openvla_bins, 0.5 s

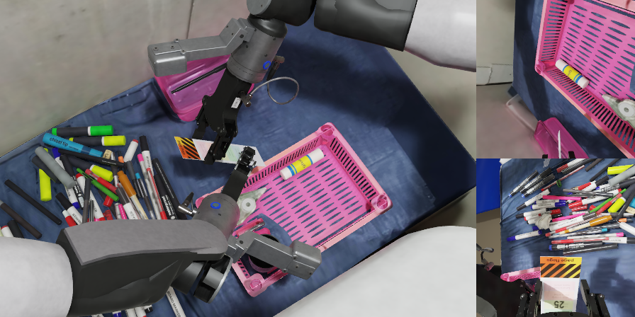R -52 -23 769, -41 74 54, -34 -67 66, 51. L 12 6 791, 25 -48 84, -40 74 54, 27. Camera 900, 0 -35 -94

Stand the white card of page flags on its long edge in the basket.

128 128 128 128 128 128 135 129 126 131 128 128 128 96
